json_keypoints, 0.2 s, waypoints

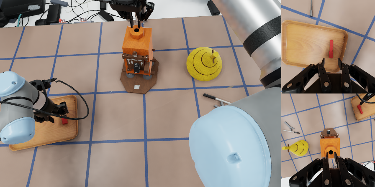R 674 11 312, 2 -1 -100, 22 98 0, 25. L 408 367 70, -2 0 -100, 32 -95 -1, 52. Camera 166 -19 798, 42 4 -91, -3 -100 -5
{"right": {"points": [670.9, 12.2, 432.2, 668.7, -10.4, 312.3, 678.3, 33.1, 312.2]}, "left": {"points": [410.4, 366.4, 190.4, 420.1, 332.4, 70.2, 396.7, 400.9, 70.6]}}

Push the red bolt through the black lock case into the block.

{"right": {"points": [673.7, 11.9, 424.0, 671.0, -10.9, 304.2, 680.6, 32.4, 303.9]}, "left": {"points": [411.2, 366.2, 190.6, 420.7, 332.1, 70.4, 397.2, 400.5, 70.9]}}
